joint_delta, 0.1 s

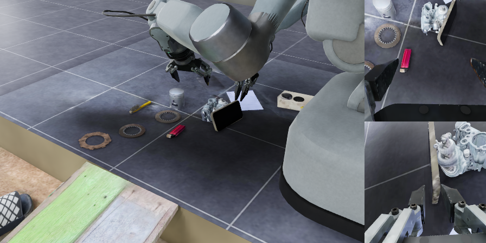R joints -30 47 -46 60 35 4 -55, 340 -137 74, -12 74 -66, 94 -14 -32, 23. L joints 48 -40 7 -103 -6 35 55, 375 114 221, 9 -55 -83, -97 -24 5, 94. Camera -247 1051 734, 50 -71 -50, -82 -58 0

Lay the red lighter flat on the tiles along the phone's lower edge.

R508471506542508482496501 L519486489498494529469501
